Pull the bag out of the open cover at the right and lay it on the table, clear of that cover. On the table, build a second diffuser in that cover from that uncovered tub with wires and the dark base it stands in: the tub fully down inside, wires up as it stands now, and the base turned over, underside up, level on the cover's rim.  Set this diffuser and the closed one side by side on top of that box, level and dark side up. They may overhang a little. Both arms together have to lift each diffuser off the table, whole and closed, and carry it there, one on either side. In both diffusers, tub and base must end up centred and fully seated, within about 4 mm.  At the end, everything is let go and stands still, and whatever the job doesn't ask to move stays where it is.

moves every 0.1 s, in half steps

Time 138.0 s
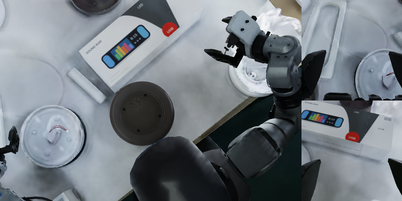C581 R537690317430558542553502585082e579687267 L407698260481562576596496527082e447685202

R492522488503492497500 L522514501499512508500
R483544475507484494500 L543526502500524515500
R476558465510478491500 L564530500502536521494
R472554465515474491500 L572520500507538523494
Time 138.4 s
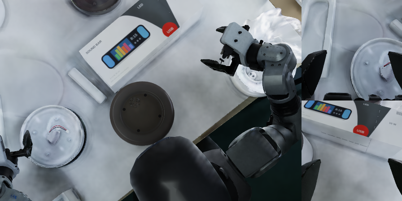C581 R535699312429560537546500589082e579691262 L415704259487563577599503514079e450689198

R479532478511482494500 L549506502506526516500
R480530476513482495495 L553504499506526516500
R480536471514482493495e507504459 L559510491506528516500
R482534472511484496500e508502462 L553512489505524513500
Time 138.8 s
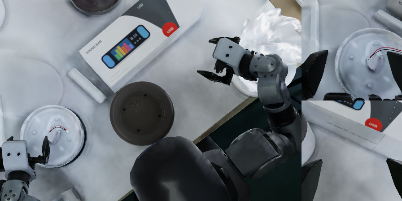C581 R533706308428561534538493592078e579693254 L425708258495561579599510498077e456693191

R478528471512482497500 L554506491506526516495
R474532464512480499500 L560510488503528519495
R480530467510484498500 L554514487502524516500
R481528463512482497494 L557510490503526519500
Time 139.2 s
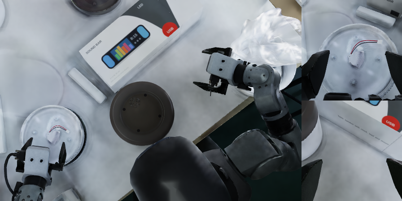C581 R530712302426560530529488595077e580693247 L435711255503560580597518483073e461695185

R480532456515482496494 L562514488503528519500
R482526461512486497500 L555514490502524516500
R480522456516484498500 L561516492502526516500
R481522450516484498500 L567522493501528518500
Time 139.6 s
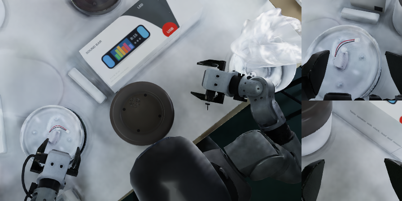C581 R528717295426560529522480596072e579693239 L445714253510560580591526469073e466695180

R483518455513486499500 L557520495501524513500
R481514454515484500500 L559520500502526514500
R481516445517484501500 L566526499502528514500
R485514450513488501500 L558524497501524512500
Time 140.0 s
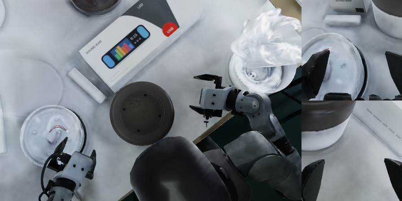C581 R527721287425559529514473595072e579690231 L455717253517560578583534456073e471695177

R480510452512486503500 L557524499501524512500
R481510454512486503500 L556526501501524512500
R483514451510486502500 L560530498500526509500
R485506465507490503500 L540520498500518504500
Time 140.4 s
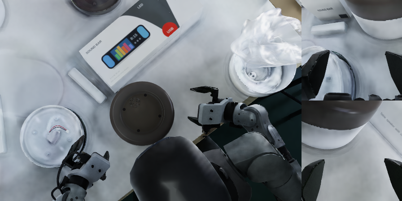C581 R525724280423558527508466594072e579688225 L463721254524560576573541445073e472695176

R486504472505492502500 L532518497501514503500
R488504473505494502500 L528520495499510502500
R489504471505494502500 L531522494499512502500
R489502475503494503500 L528518495499510502500
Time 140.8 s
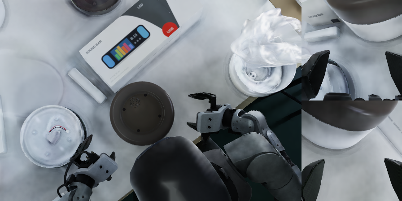C581 R524726277423558527504463593072e579686223 L467723253527561575568543440073e473695175

R489500480503496503500 L524516495499508502500
R491500481 L522514495497506501500
R491502481501496503500 L521514496498506499500
R491500481 L521514496498506499500
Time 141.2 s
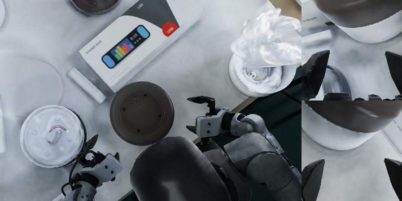C581 R524727274423557526502461592072e578685222 L470725253529562573564544437073e473695175

R491500481501496503500 L520512496500506500500
R491498485 L515510496
R491498490 L511506496
R493496492 L509506495
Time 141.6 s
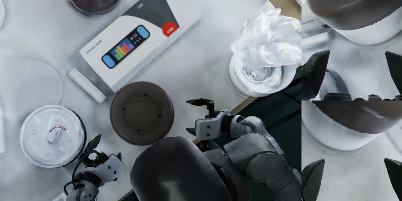C581 R523727273423558526501460592072e578685221 L472726253530562573562545436073e473695175

R493494492 L506504496
R493494492 L506504496
R494494493 L506504496
R495494496 L506502496
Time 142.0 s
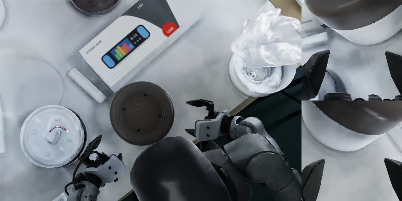C581 R523727272422557526501461592072e578685221 L472726253531562573563544436073e474695175

R496496498
R496496498
hold
hold
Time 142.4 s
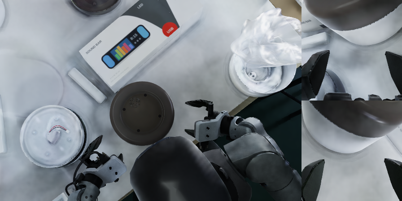C581 R523727272422557525501461592072e578685221 L473726253531561573563544436073e474695175

hold
hold
R487516505 L507516510
R472530509 L515532520
R464540508 L522542525
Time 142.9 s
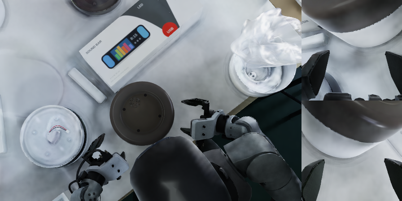C581 R519729273421555526503460592072e576688222 L474729255531561573564544436072e475696176

R465540504 L524542524
R468528499 L524530520
R470516498 L526518516
R476508494 L524508511
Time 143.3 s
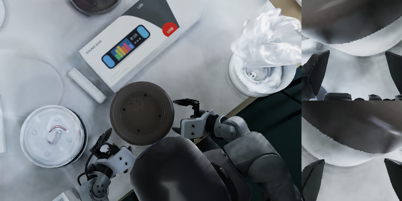C581 R514733274422556526503461592072e573691223 L478734258531562572564543436072e476699179

R479504493 L520502509
R481500494 L518498508
R479498493 L520498509
R479496493 L521496507
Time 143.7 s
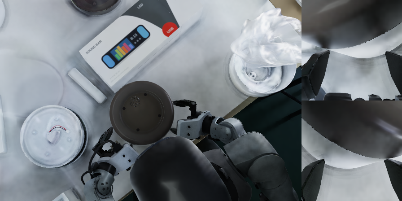C581 R513734274423558528504461592072e572692223 L479735259527563573565544438072e477700180

R482494492503494503500 L520496505502506496500
R484494493503494503500 L521494503502508496500
R484494493503492503500 L522494501502508496500
R484494491502492505500 L522494501502508496500
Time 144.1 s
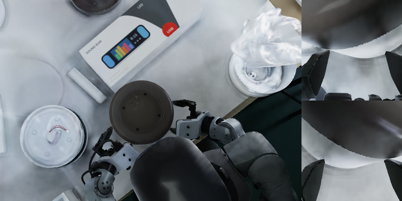C581 R513734274424558528504460592072e571692222 L478735259526564573565544438072e477701180

R484494491500492504500 L522494501502508496500
R484480491500494504500 L521482503502508496500
R484468491500494504500 L522470501502508496500
R484454493502494505500 L521458503504508495500
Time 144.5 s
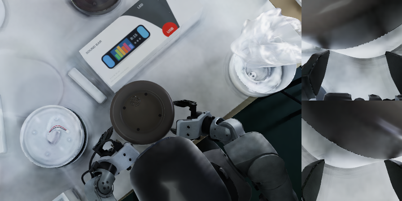C581 R513733273425560528504462592072e571692222 L479733259527564572565543437072e477701180

R483448494504492506500 L515450505506508496500
R486444496504492506500 L510450502503508497500
R491444496504492506500 L507448499504508495500
R491456496504494506500 L508460501504506495500
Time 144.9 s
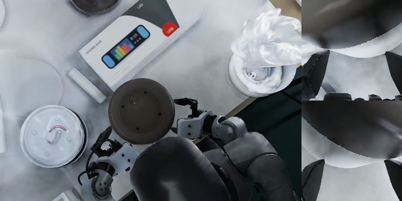C581 R513726274424559528503461592072e571691221 L479726259528564572564543436072e476700180

R490472498501494507500 L510476502506506496500
R488484497502494505500 L510488502503504497500
R490488498502496505500 L510490502503504497500
R490488498502496505500 L509490504503504497500
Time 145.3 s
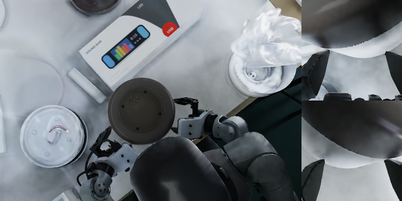C581 R513725273424559527503461592072e571690220 L479725259528564572564543436072e476700180

R490488498502496505500 L509490504505504498500
R491488496502496505500 L509492504
R491488496502496505500 L510492502
R491490496502496505500 L510494502
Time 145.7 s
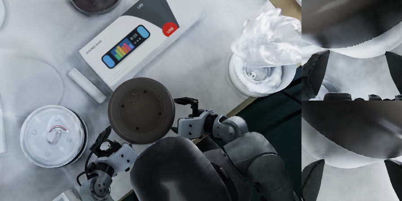C581 R513724274424558528503461592072e572690220 L479725259528563572564543437072e476700180

R490488498502496505500 L510494502
R490490498502496505500 L510494502
R491490496502496505500 L510494502
R491490496502496505500 L510494502
R491490496502496505500 L510494502
R490490498503496503500 L510494502
R490490498503496503500 L510494502
R502486505 L525490518501506498500
R515482511503500503500 L543486532501508498500
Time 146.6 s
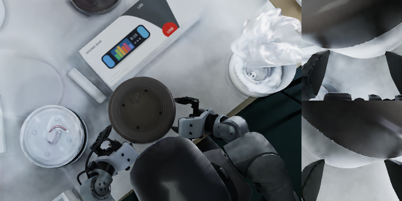C581 R514724275424558529504460592072e572690221 L480724261528563572564543437072e476701182

R525478518 L557484539501510498500
R524476520499502506500 L565486536501512498500
R523476517499498506500 L568484535502514496500
R521476516499498506500 L570482535502514496500
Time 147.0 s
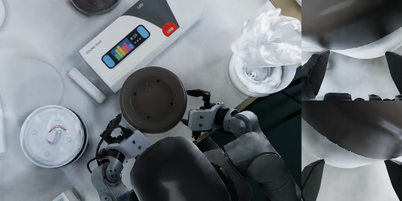C581 R521722280426559533510460591072e575689222 L486723268529564571563544435073e476705191

R526472516501498507500 L575478538502516496500
R529468519501498507500 L581474540502518496500e527524571
R534460522501498507500 L585470545502520496500e532520580
R537454525501496507500 L584466546502522496500
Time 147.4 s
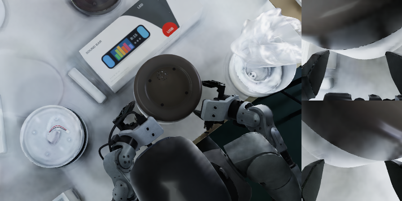C581 R529720285429559538515460590073e577687223 L494719274531563571561544434073e478709201

R540442529501498507500 L587456550501524498500
R541434531501498507500 L589450555500524496500
R532422541501498507500 L581438560499524497500
R520412544501496507500 L570432564499522497500
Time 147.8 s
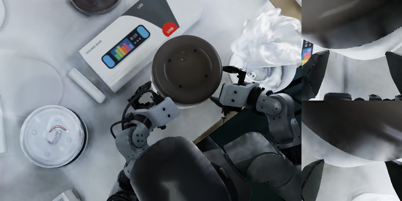C581 R541710294432559544524461589073e582685229 L505709287538562569555545429073e481707222

R497410556502492505500 L546430569499518497500
R479412561504490506500 L529434572497514497500e490436601
R463430564504484506500 L514452572495510496500e484440580
R459450563502484505500 L512468567494510493500
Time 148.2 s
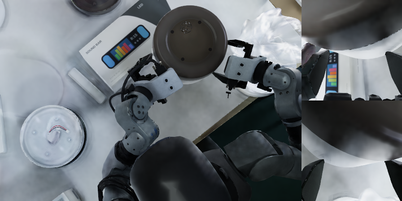C581 R540699307432557545525460588073e587685245 L504699301536562569554546430073e478698238

R462466551500482504495 L516482553493508490500
R464476556501484503500 L518480554499510493500
R466482561501482503500 L517482560501510494500
R467484555501484503500 L519482555502510495500
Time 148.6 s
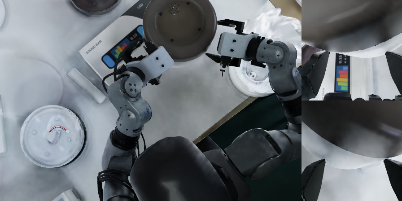C581 R535697319429558541521462590070e585684259 L500699311535564568558543430073e479693243

R469490559503484503500 L525484557504510495500
R469492565505482502500 L525486562504508495500
R475488552506484501500 L527484552506508496500
R478492549506484501500 L532488551504510495500
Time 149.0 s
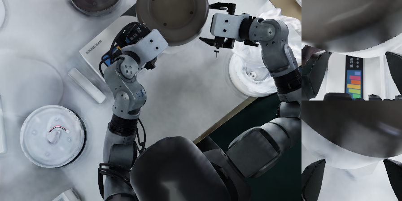C581 R532700329427558536516463592070e581682270 L496701320532566569560542432073e480687247

R477494557505484502500 L533488559506508496500
R473496569506482505500 L530490566509506495500
R478504565505482502500 L533496563507508494500
R486516546504486502500 L537506545507510494500
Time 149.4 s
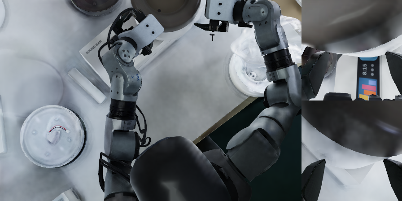C581 R529703340425558532510463592070e574681279 L493705330528566570562543435073e482680252

R495522531504490502500 L539514531508512493500
R498524514505494504500 L539518515508512493500
R497514512506496505500 L536508512509512495500
R493500510508496506500 L533498508510510498500
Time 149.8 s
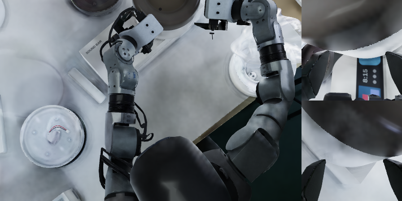C581 R529709342425558530508462592070e570682282 L494710332530565570562543434073e482677253

R499494508505496504500 L525496502506508496500
R505490509 L519490497504508495500
R509490509 L515486496503508497500
R513488510 L509486495503508499500
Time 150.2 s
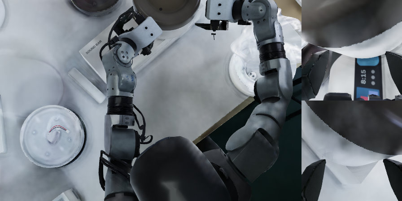C581 R530710342424558528505462592069e569681283 L494711331533563570561542433073e482679252

R515486511 L505486498
R518484514 L499486497
R519482515503506503500 L494488499
R520482518503506503500 L491486500
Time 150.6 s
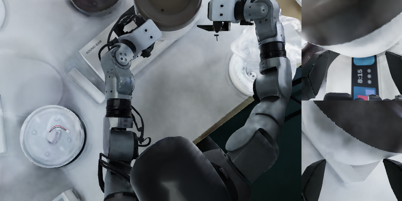C581 R531711341423558525502463593069e568681283 L495711330537562569559541431073e481681251

R518480519505508504500 L490488502
R517480521505510504500 L489488504
R513478519503510503500 L489490506501496503500
R513478519503510503500 L490490507500496504500
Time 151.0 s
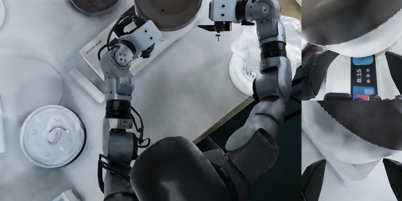C581 R532712341423558525502463593069e568681283 L495711329537562569559541430073e480682251

R512478518503510503500 L490492507500494504500
R512478518505508502500 L490492507501494503500
R509484515504506502500 L491494505
R505492509 L491494505
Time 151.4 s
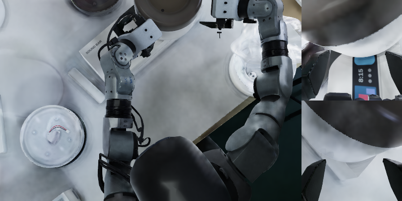C581 R533709343423557528505462592069e568680284 L495710330536563569559542431073e481681251

R504496506 L494496504
L495498502
hold
hold
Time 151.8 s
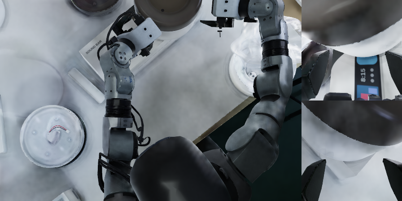C581 R533709344423557529506462592069e569680284 L494709330535562570560542432073e480682251

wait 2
R517476492 L490482478
R537452486 L481462459
R537440471503504503500 L475462438510500502495
R524442460506506507500 L479474429516498503495
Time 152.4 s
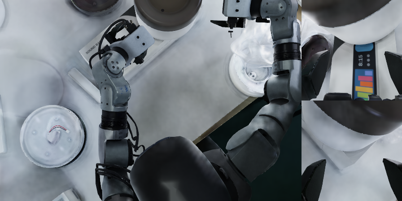C581 R540704340425559530507461592069e574679280 L490707323534562571562542433070e477689245

R509452460507506508500 L487486437518498504500
R494464454514508508489 L490494443521498503500
R488488440517512506489 L490512443523498502500
R481500424521516503493e546518402 L487524437526496501500
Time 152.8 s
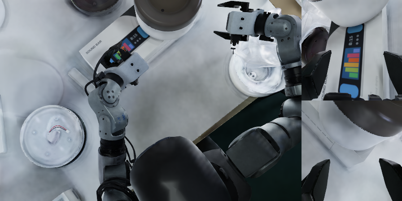C581 R541702330426556538513456589059e583681267 L486711311532555577564548440068e476701233

R482490448519512502500e531508431 L493508457523500502500
R492496448517508497490 L491504457522500499495
R504506443514508493490 L485512450522500495495
R515520423512510488494 L479522434523498493500
